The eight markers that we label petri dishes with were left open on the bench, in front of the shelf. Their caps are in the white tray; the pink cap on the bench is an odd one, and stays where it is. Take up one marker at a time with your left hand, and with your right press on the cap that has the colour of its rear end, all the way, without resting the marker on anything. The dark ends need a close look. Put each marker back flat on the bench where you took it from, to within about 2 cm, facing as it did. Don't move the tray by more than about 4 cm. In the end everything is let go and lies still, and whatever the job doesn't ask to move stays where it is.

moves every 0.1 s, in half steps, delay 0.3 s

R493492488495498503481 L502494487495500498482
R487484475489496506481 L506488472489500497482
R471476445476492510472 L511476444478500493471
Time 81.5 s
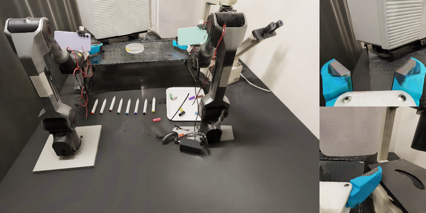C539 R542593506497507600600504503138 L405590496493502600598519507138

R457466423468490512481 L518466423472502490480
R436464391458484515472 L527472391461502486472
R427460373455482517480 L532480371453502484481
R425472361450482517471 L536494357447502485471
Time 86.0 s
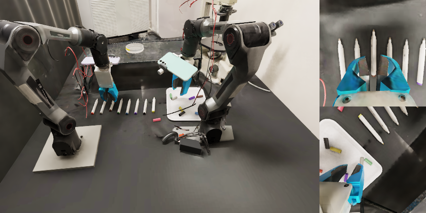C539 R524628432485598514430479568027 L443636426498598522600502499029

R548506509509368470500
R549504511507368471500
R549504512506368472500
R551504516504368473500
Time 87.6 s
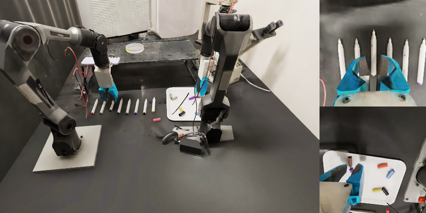C539 R550636436499600496504496400027 L443636426498598522600502499029

R509498509
R508498507
R506500503
hold
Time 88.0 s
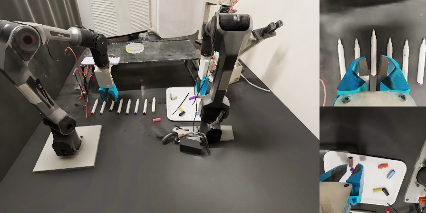C539 R551636437499600496504497400027 L443636426498598522600502499029

hold
hold
hold
R494510510500496500500 L500510500
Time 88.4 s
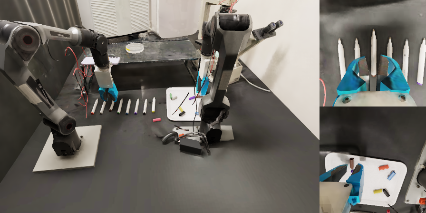C539 R552636438500600497504497400027 L443636426498598522600502499029

R488522520500492500500 L503522501
R488530515500492500500 L504530503
R491534514503494501500 L505536506
R492532502 L503532505
R493534490 L500526504
R493524488 L501516506
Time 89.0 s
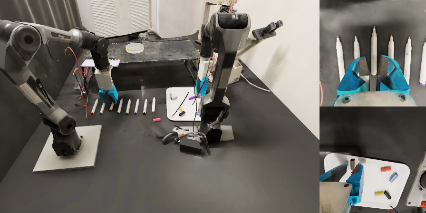C539 R551639440500600496506496400027 L443639425498598521600502499029

R494516489 L500510509
R494514489 L499510507
R494514489 L497512504
R494514489 L499512503
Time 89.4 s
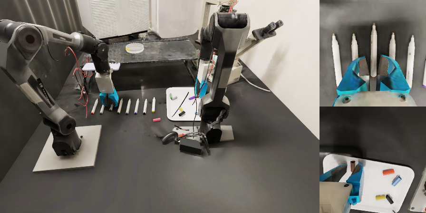C539 R551642440500600498507498400027 L443642424498598521600502500028

R494514489 L499512503
R494512489 L497512504
R494512489 L497512504
R494514489 L497512504
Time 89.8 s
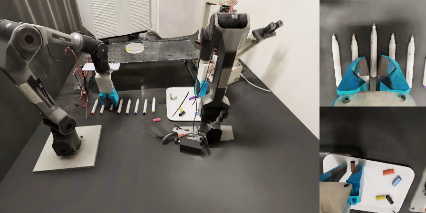C539 R551642440500600498507498400027 L443642424499598521600502500028

R494512489 L497512504
R495512491 L497512504
R494512489 L497512504
R494512489 L497512504
R494514489 L497512504
R494512489 L497512504
R494512489 L497512504
R494512489 L497512504
R494512489496498500473 L497512504501502502472
R494512489496498500473 L497512504501502502472
R495512487494498501487 L496512502501502502486
R495508487496500500491 L496510500499502503491
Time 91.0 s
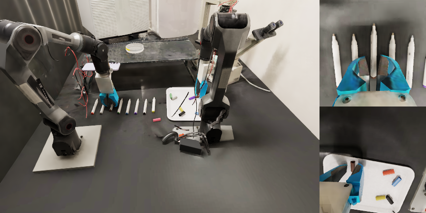C539 R551642441500600499507499400020 L443642424499598522600501500022

R495508487496500500491 L496508502501502502491
R496508488496500500491 L496510502501502502491
R496482488 L496492502
R496454488 L496474502
